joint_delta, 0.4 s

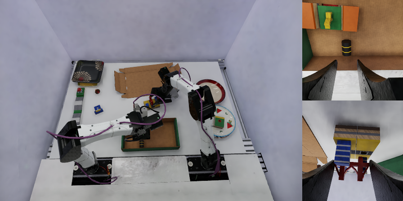R joints 24 128 101 -55 -20 99, 385 -31 47, -3 36 -93, -96 -27 -8, 59. L joints -69 92 71 -62 -19 -68, 132 41 103, 35 1 -94, 2 -100 0, 35. Camera -158 4 953, 51 -2 -86, -3 -100 1

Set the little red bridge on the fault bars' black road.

R501504497489503500459 L500500500500500500501
